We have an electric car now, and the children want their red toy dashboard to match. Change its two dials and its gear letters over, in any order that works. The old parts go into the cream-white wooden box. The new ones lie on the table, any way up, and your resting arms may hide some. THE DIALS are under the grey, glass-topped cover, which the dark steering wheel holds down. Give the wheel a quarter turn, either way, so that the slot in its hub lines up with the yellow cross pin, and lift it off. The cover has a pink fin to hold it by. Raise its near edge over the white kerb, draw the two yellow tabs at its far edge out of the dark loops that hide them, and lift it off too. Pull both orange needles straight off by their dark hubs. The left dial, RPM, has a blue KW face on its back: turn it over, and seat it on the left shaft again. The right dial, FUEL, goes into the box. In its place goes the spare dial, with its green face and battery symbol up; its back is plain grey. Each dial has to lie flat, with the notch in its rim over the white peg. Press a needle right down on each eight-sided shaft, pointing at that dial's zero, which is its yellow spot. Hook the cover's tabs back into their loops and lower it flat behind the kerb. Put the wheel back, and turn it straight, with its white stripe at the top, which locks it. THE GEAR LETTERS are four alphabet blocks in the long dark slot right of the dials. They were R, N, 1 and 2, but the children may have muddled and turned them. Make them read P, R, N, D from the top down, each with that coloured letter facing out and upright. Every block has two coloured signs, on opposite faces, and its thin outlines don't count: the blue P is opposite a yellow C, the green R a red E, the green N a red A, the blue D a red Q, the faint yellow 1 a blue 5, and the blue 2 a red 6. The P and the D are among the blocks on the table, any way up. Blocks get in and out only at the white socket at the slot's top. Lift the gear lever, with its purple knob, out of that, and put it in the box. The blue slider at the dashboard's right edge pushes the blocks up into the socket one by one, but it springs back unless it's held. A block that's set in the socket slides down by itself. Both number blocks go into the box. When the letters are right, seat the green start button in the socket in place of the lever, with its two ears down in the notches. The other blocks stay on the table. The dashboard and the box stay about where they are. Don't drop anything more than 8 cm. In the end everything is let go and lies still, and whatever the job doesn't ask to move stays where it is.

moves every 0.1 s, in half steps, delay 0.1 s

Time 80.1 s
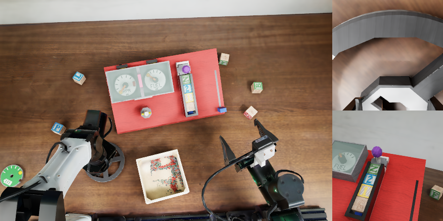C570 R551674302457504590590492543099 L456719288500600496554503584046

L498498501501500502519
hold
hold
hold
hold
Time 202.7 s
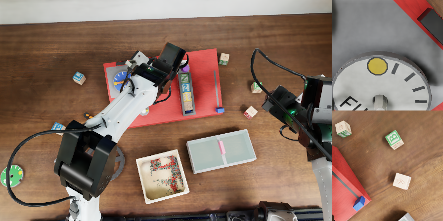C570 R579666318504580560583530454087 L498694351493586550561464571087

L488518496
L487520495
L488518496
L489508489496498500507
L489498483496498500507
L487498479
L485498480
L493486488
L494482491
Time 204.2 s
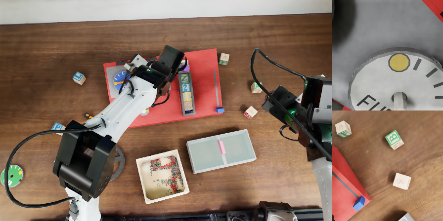C570 R579666318504580560583530454087 L496695349492587548561467572094

L502490499
L502496499
hold
hold
L501504502
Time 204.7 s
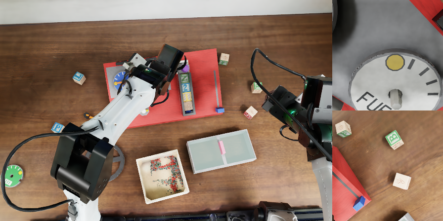C570 R579666318504580560583530454087 L496693349492587549560465572094

L500506504
L499510507
L497512510
L498516512
L499520513
L500520511
L501522508
L502522506
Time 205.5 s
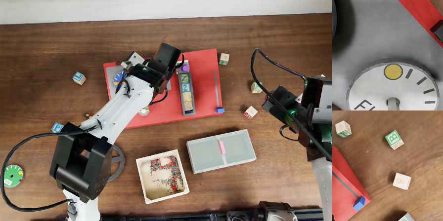C570 R579666318504580560583530454087 L495693350493587550559464572094

L504522505
L504522505
L502522506
L502522504
L501522502
L500518500
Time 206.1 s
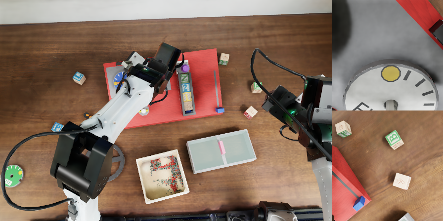C570 R579666318504580560583530454087 L495694351493587549560464572094

L501508502
hold
hold
hold
L500500500500498500460
L500500500500498500460
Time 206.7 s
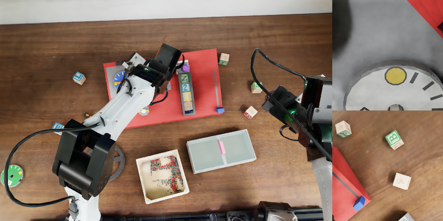C570 R579666318504580560583530454087 L495696351493587548560465572083

L500498500500498500460
L500498500500498500460
L500498500500498500460
L500498500500498500460
hold
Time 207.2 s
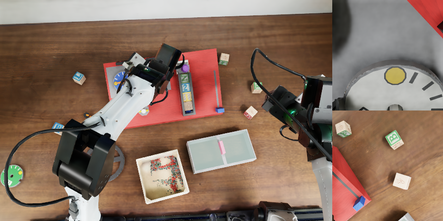C570 R579666318504580560583530454087 L495696351493587549560465572068

hold
hold
hold
L501492497
L501486493
L503478490
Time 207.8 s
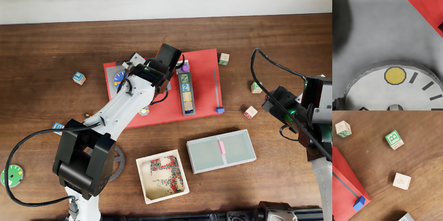C570 R579666318504580560583530454087 L495696351493587548559465572068

L504472488
L502458480
L502444473
L503446475
L502452478
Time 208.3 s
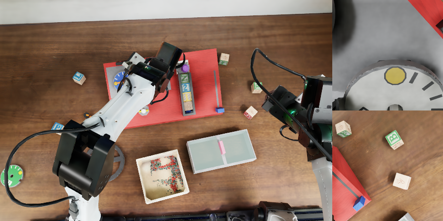C570 R579666318504580560583530454087 L495694350492588547559466573068

L500462483506502500490
L499466487506502500490
L500470489506502500490
L499470487
L501474491
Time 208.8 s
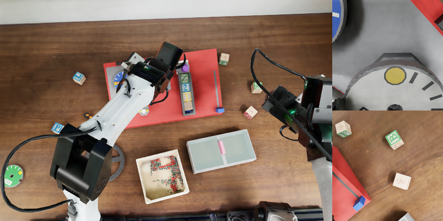C570 R579666318504580560583530454087 L495691348492588547559467574068

L504484494
L503494497
hold
hold
L503498503
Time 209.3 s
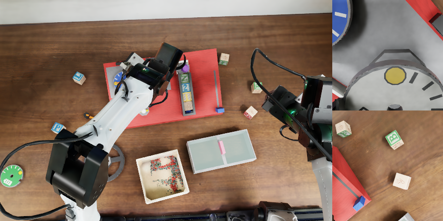C570 R579666318504580560583530454087 L495689347492587548559465573068

L503498503
L503498503
L503498503
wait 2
L511492474495500498490
L521484446491500495490
L525478434491500493490
L526484427487498490490
L526500420482496488490
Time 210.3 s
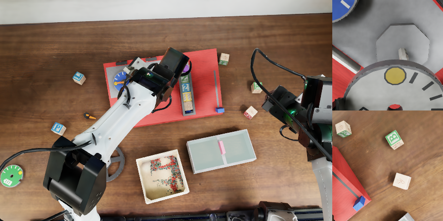C570 R579666318504580560583530454087 L498685339493588546561467572068

L526514416478496488490
L527520411477496486490
L525518408477496486490
L523516408475496486490
L519518408476494488490
